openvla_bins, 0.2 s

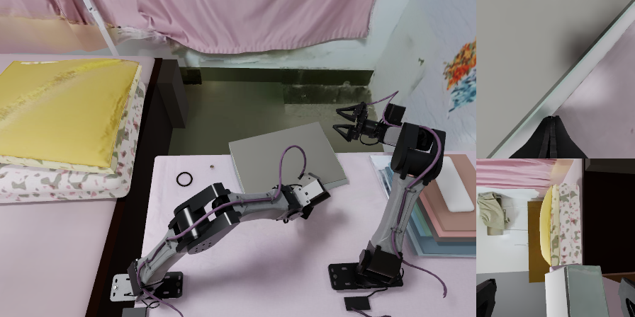R 369 -144 1059, -87 -32 37, 17 50 85, 90. L 201 132 948, 28 1 96, 84 48 -25, 0. Camera 912, -2 -50 -86

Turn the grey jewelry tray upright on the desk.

127 129 131 127 125 128 255 128 126 129 128 127 128 0
